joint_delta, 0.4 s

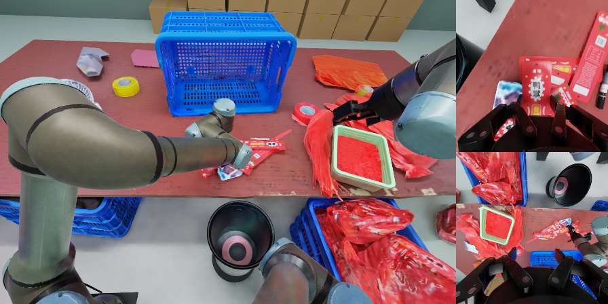R joints 46 -126 110 -96 -69 -41, 382 -359 427, 49 2 -87, -4 100 0, 88. L joints 46 -58 94 -128 -86 17, 574 -28 29, 6 4 -100, 86 50 7, 65. Camera -15 -14 769, 65 -5 -76, -3 -100 4

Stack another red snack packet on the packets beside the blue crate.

L500471477553500500459
